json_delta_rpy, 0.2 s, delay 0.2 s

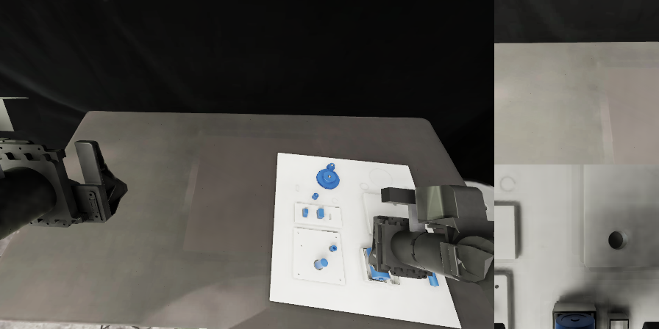R 266 -272 47, 30 -4 -95, -11 -99 1, 29. L 344 243 236, 78 -3 -62, -3 -100 1, 74. Camera 212 8 533, 52 1 -85, 1 -100 0

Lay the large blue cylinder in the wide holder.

{"right": {"position": {"x": 1.9, "y": 0.0, "z": -0.3}, "rotation": {"roll": -0.1, "pitch": -0.7, "yaw": -0.1}, "grip": 0.00}}
